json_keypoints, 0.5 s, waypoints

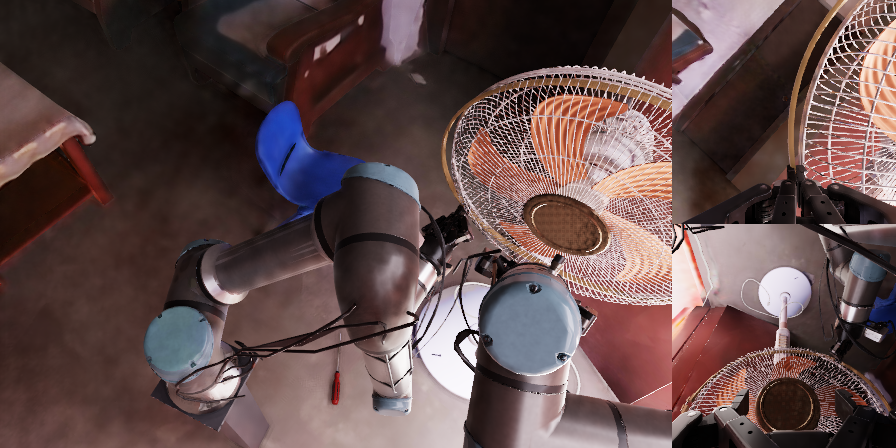R 238 -185 1074, 62 -15 -77, 22 97 -1, 88. L 513 -63 812, 98 -21 3, -17 -72 67, 3. Camera -142 -61 1676, 49 23 -84, 42 -91 0
{"right": {"points": [164.1, -167.6, 1166.8, 226.4, -237.6, 1074.5, 250.3, -132.7, 1073.8]}, "left": {"points": [395.6, -38.1, 809.0, 510.9, -71.6, 820.3, 514.9, -54.7, 804.7]}}

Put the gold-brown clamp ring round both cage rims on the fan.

{"right": {"points": [164.1, -167.7, 1167.1, 226.3, -237.7, 1074.7, 250.2, -132.8, 1074.0]}, "left": {"points": [400.8, -39.3, 809.3, 516.3, -71.9, 819.5, 519.9, -57.1, 805.9]}}
